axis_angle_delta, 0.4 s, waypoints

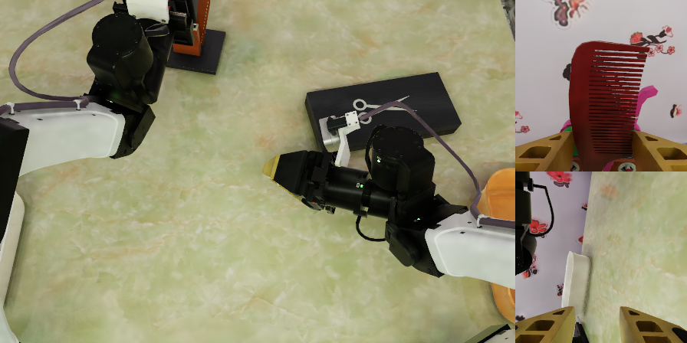R 274 -47 116, 36 89 -30, 14 -37 -92, 29. L 533 105 229, 98 -18 12, -18 -98 1, 38. Camera 2 3 707, 42 -4 -91, -2 -100 4

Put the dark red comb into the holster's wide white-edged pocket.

right position: 0.0 0.0 0.0; gripper: 3.0
left position: 1.7 -0.4 -3.0; rotation: 0.18 0.98 0.00 2.3; gripper: 0.0
